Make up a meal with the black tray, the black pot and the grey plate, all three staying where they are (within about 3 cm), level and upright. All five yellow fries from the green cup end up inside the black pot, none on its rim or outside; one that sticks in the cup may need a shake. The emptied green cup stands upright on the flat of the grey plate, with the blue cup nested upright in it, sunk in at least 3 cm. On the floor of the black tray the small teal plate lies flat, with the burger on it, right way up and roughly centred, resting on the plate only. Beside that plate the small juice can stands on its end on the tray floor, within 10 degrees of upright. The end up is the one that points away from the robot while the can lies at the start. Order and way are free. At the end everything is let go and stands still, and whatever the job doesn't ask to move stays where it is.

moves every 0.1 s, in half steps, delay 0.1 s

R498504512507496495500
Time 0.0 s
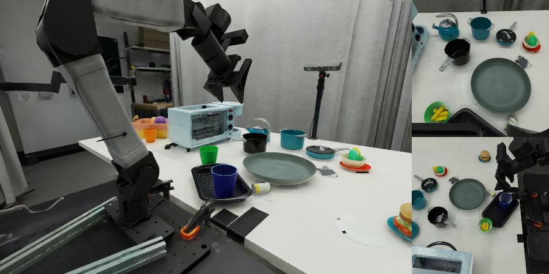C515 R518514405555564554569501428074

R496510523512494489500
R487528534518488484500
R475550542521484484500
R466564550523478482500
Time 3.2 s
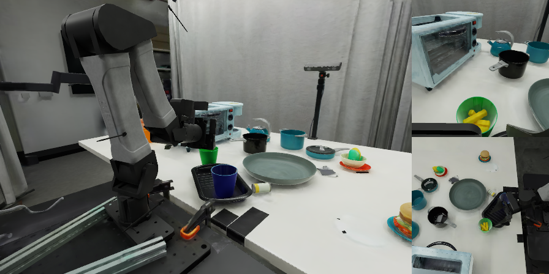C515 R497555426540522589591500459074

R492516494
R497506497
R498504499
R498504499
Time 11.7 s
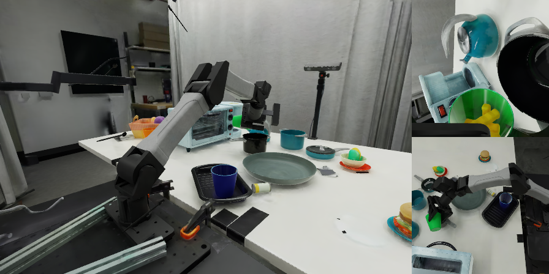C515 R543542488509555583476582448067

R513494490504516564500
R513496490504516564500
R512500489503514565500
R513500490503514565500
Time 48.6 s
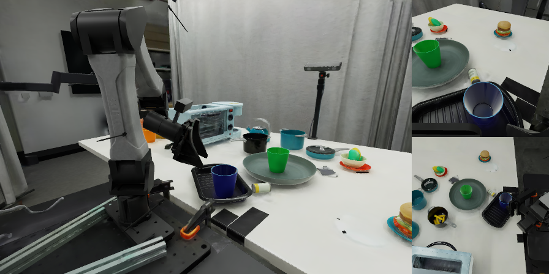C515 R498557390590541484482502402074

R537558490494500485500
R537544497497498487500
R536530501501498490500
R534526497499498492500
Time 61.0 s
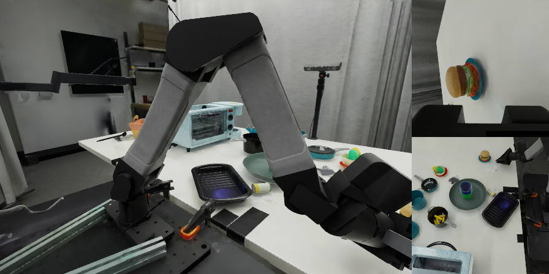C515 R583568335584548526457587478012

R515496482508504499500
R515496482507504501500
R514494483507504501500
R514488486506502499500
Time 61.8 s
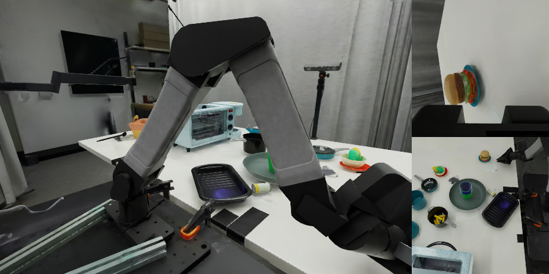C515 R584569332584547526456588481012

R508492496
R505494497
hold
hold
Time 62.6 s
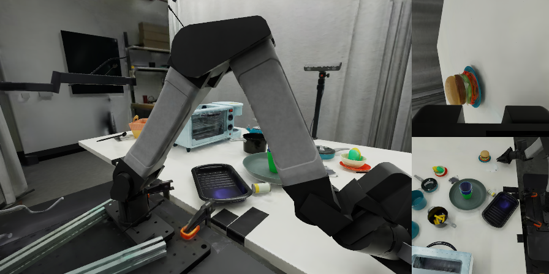C515 R585568331584548527455588483012

hold
R510504501
R519512503
R530526507
R534536510
R529532512
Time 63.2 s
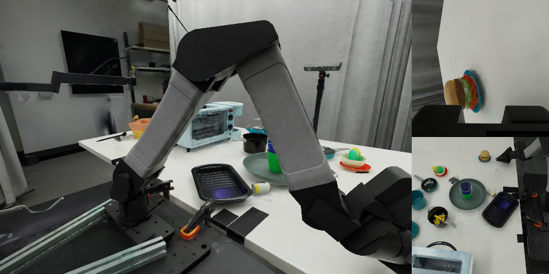C515 R587569330584547527455588483012

R530524514
R529514512495502496500
R532510506494504495500
R527510505494504495500
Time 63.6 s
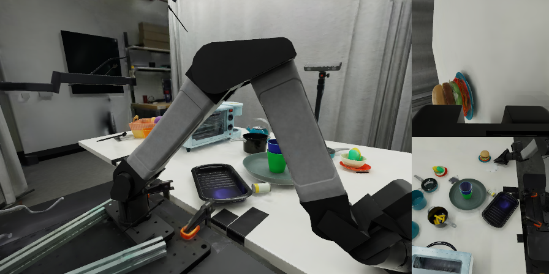C515 R591575332583549528454587484012

R522510505495504496500
R522510505495502496500
R523508506495502496500
R524510509
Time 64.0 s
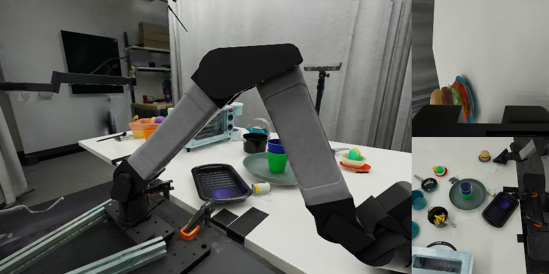C515 R594576332583548527454588484012

R515512510
R509512511
R506512508
R505512507
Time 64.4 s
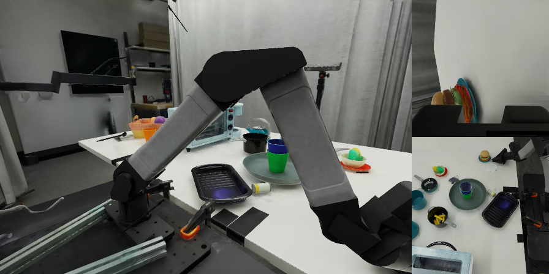C515 R595576333584548527455588484012

R505512507
R505512507
R503510505
R501510506
R499512504
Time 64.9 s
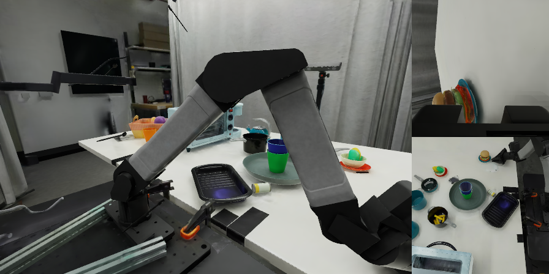C515 R596576333584547526456588484012

R499510504
R496510505
R496510505
R495510503
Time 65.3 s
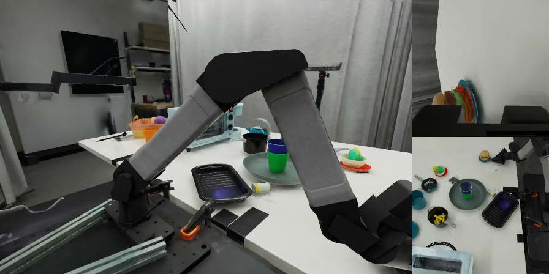C515 R597576333585546526457588483012

R495510503
R495510503
R495508503
R495508503
R495500503
R495492503
R501492506
R506494508
R508494506
R512494507
R513496506
R514496502
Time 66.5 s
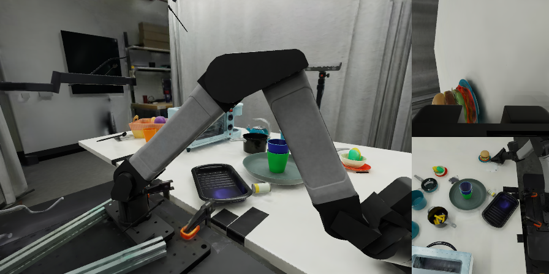C515 R598576334584547526456588482012

R513498500
R508498499502500501495
R503498500502500501495
R501494498503500500494
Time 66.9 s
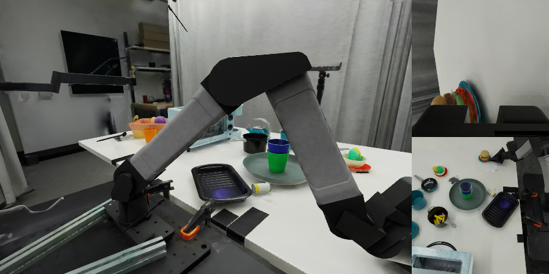C515 R600577335584548526456588482005

R499494494
R499494492
R499494492
R499494492
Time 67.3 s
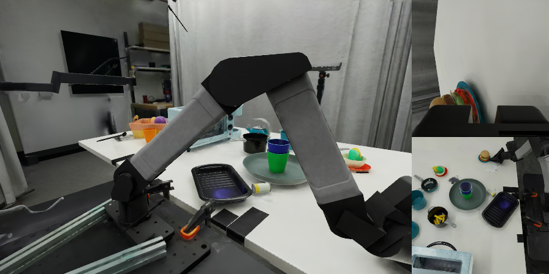C515 R600577336584548526456588482003

R501494493
R499494494
R499494494
R500496497
R500496500
R500496500
R500496500
R501496498
R501496498
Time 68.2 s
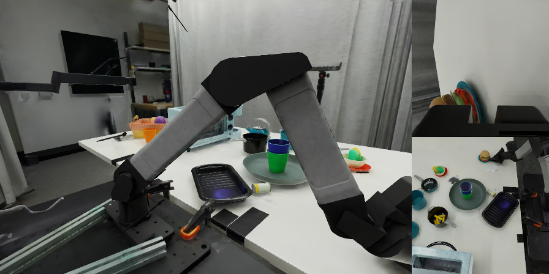C515 R600577336584548527455588483003

R501496498
R501496498
R501496498
R501496498
R500480500
R500466500
R484446513500496497497
R468426523501490496497
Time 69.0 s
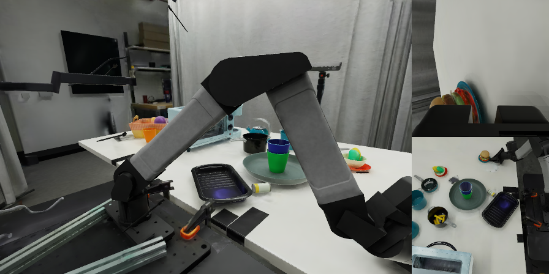C515 R600577336583548527455588483003

R449416536499486492497
R443410543497480487498
R447414544496480486498
R446420546496476483498
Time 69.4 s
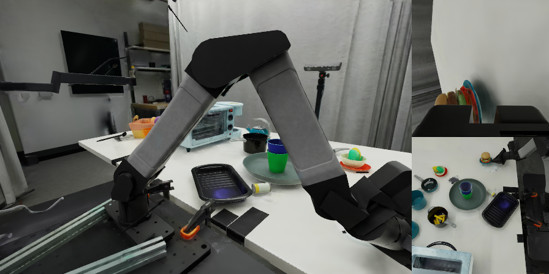C515 R591571340580551532452586483003

R441428549494474482498
R437436554496472483498
R433446559494470485498
R430452562494468485498
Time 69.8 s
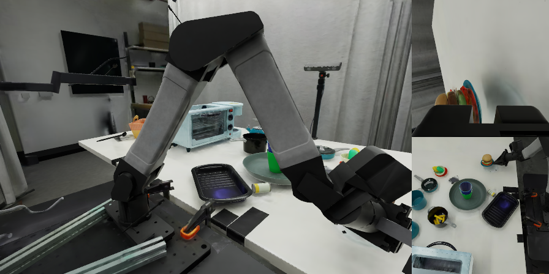C515 R581566346577550539454586480003

R429458563494468485498
R426462563494468485498
R426464563494468485498
R427464562494468485498
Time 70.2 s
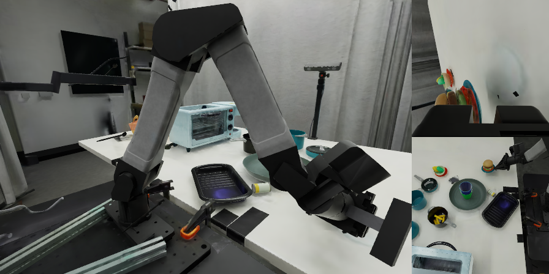C515 R568565354571551548456586474003

R427464562496468483498
R426466561496468483498
R424470559497468485498
R424472559496468486498
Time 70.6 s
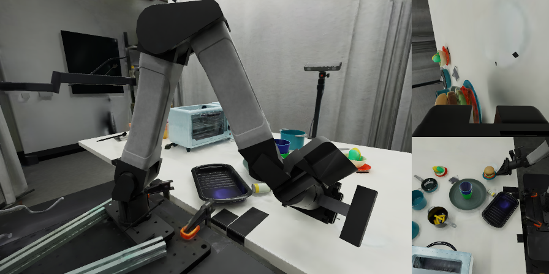C515 R556564362564551557460586468003

R424472559496468486498
R426474558497468485498
R423474558499468486498
R423478558499470486498
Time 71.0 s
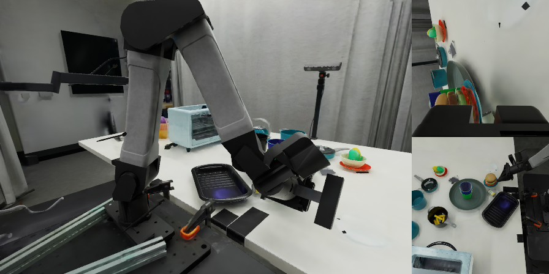C515 R544563370556552565464585463003

R424478557497470487498
R424478557499470486498
R424478557500470487498
R427480553500472487498
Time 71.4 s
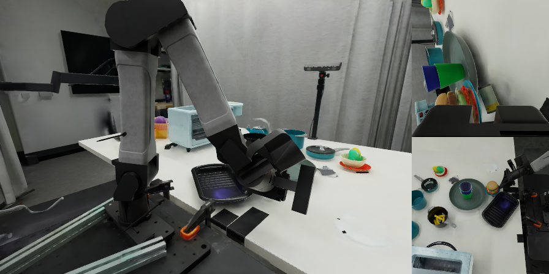C515 R531563378547553571469585458003

R425482555502472488498
R425482555500472487498
R427482553500472487498
R427486553500472487498
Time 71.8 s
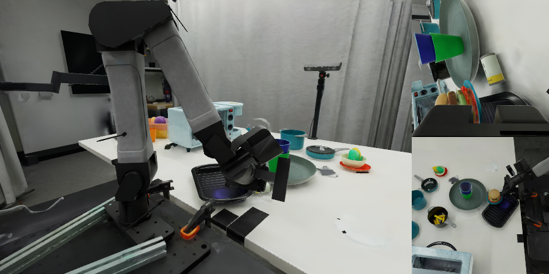C515 R521562385538553576473585454003

R429492550497474487498
R437496544496478489498
R456514531489484491498
R478528520484492492498
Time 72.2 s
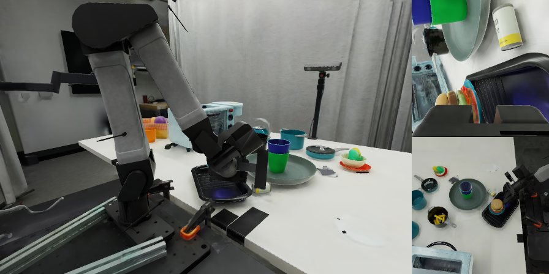C515 R507562394526553581482585450003

R490534512482496493498
R496538507484498494498
R503536503488500493498
R509530502491500489498
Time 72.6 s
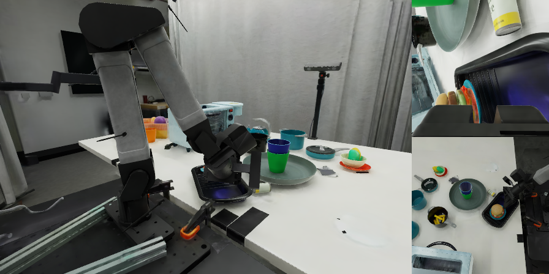C515 R502567397520561577482580442003

R513520503496500486498
R515512504497500485498
R513510506500500484498
R510514503499500486498
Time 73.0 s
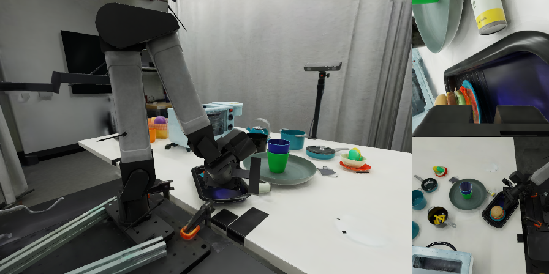C515 R502571397519563575480578440003

R506518502499500489498
R504516501498500490498
R504510501498500490498
R504504501498500490498
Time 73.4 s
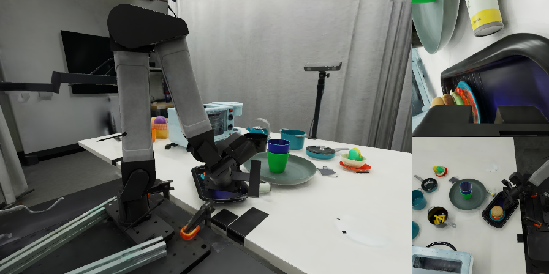C515 R503574397519563575481578440003

R504502501498500490514
R504502501498500490511
R504502501498500490510
R507498501499500492500
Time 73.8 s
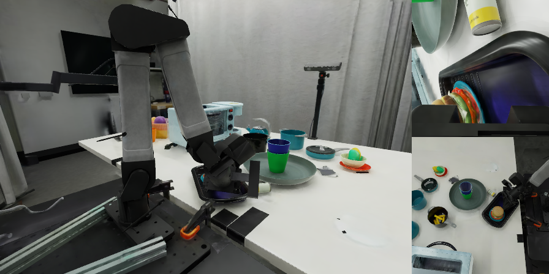C515 R502575397520563575482577439015

R509496502501500493500
R509494502
R504494501
R502496501
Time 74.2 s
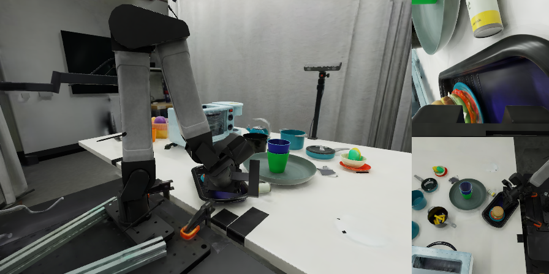C515 R503575397522563574484578439012

R502496501
R502496501
R502496501
hold
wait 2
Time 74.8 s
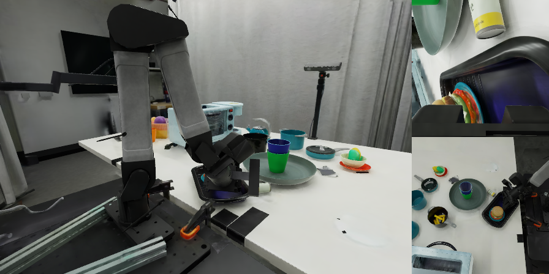C515 R503574397522563575484578439012

hold
R486494486499498504500
R472490471497496510500
R472472458489496509500
R473458451482496509500
R491442461473494498500
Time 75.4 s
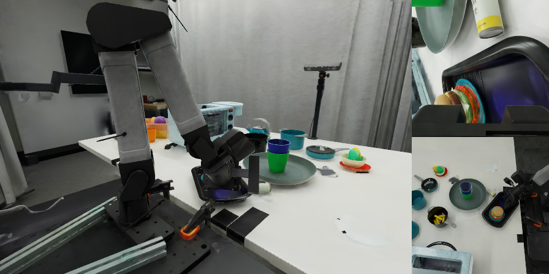C515 R502571393523564573486577437012

R511434468465492489500
R524452471457494483500
R526474472453494482500
R526498469450496482535
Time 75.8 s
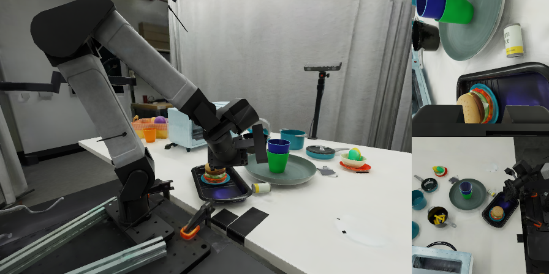C515 R507558391530567568498571430012

R531510466449498480535
R538512467450498476522
R543510468449498473500
R547510469452498473500
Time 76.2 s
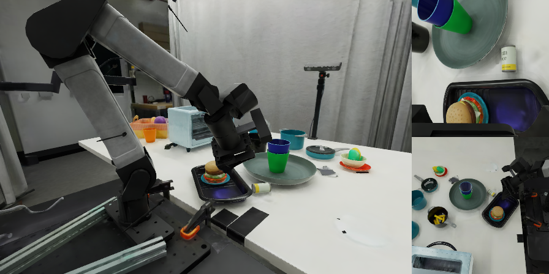C515 R512557389538576552511552415048

R553512468452498473500
R554518470454498474500
R553518474460498477500
R548514480465498479500
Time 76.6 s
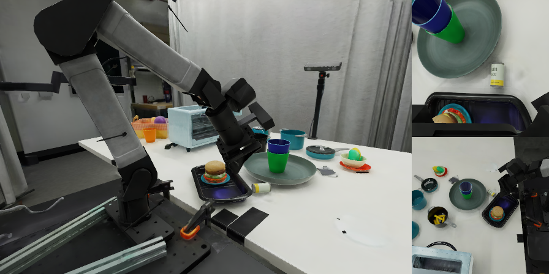C515 R518559386547580538520532407047

R543512483473500483500
R539508488479500485500
R536508491483500486500
R533508491485500487500
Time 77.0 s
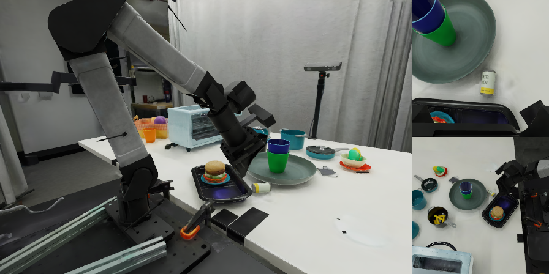C515 R522562384552581528523519405047

R534508494486498488500
R531510494485498490500
R524510496488500493500
R520504498492500494500
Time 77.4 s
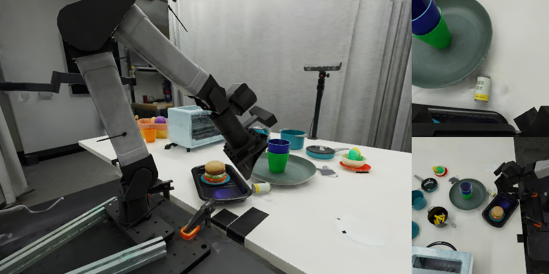C515 R525564383555580524525512404047

R516500500495500496500
R514500499
R511500499
R511502499
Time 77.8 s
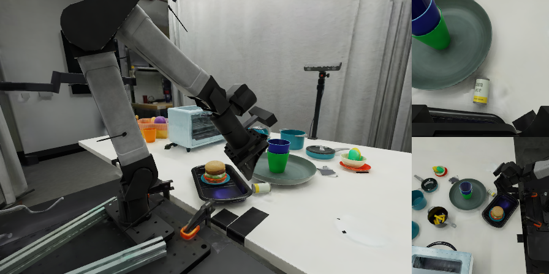C515 R526564383556579523526510404047

R508500499
R506500499
hold
hold
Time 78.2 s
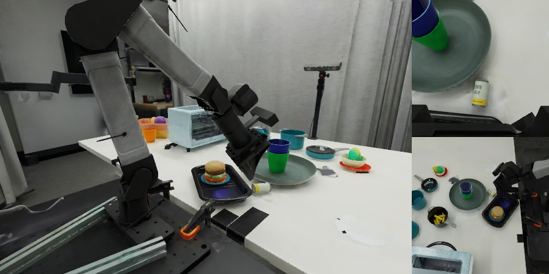C515 R527564383556579522525509404047

hold
hold
R512508505
R525516511501498498500
R541530516500498500500
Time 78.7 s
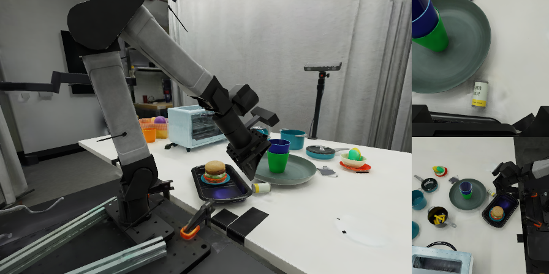C515 R528565384556580522525508404047

R546534517500496500500
R541526516
R533522514
R525520513503498497500
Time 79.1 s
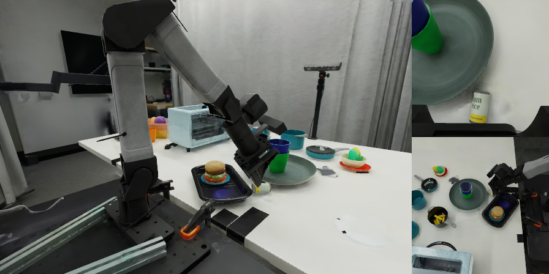C515 R533571385555581520526506404047

R521522512
R515518510
R511514509
R509512508503498500500
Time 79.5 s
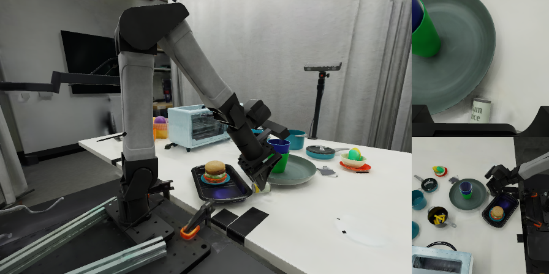C515 R536574387555581520527506404047

R506516508
R503518505
R503518505502498504500
R502514504
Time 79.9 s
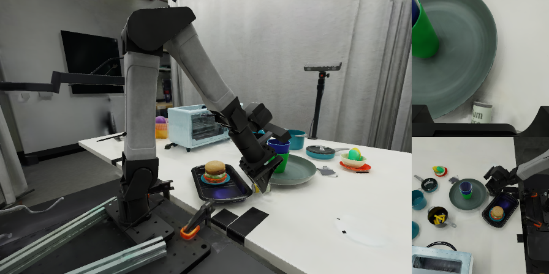C515 R537577387555581520527506404047

R499510504
R497504503
R499502502503498500495
R497502503503498500495
